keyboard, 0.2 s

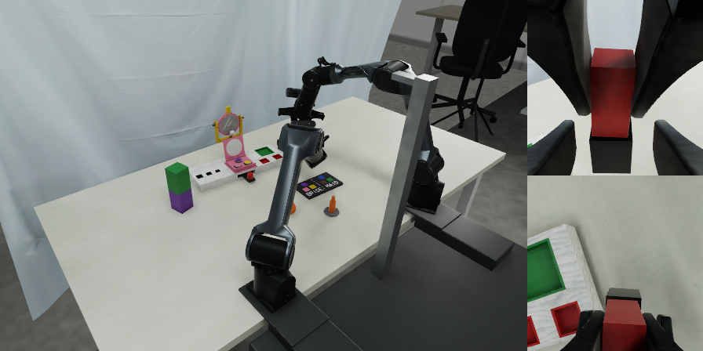R 115 600 1230, -21 95 25, 97 18 16, 19. L 114 630 1219, -19 22 96, 98 12 16, 46. Camera 722, 0 54 84, 100 0 0

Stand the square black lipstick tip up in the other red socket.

R> x13 L> x3
